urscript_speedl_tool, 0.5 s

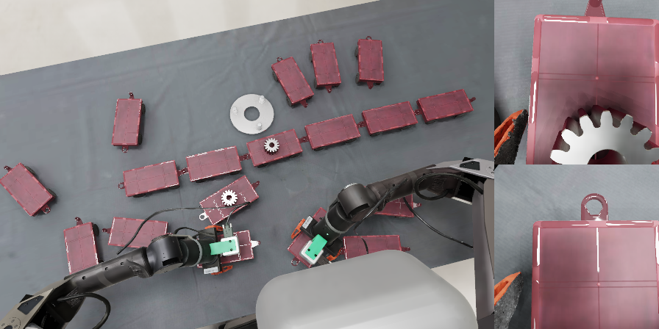R 169 889 38, -33 87 -38, -76 0 65, 93. L -60 896 33, 49 87 8, 17 -1 -98, 90. Camera 923, 0 96 29, 100 0 0

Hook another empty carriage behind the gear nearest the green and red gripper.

speedl(in_tool([-0.008, 0.000, -0.001, 0.00, -0.02, -0.01]), a=5) # right
rq_move(98) # right
speedl(in_tool([0.000, 0.001, 0.002, -0.01, -0.01, -0.01]), a=5) # left
rq_move(97) # left
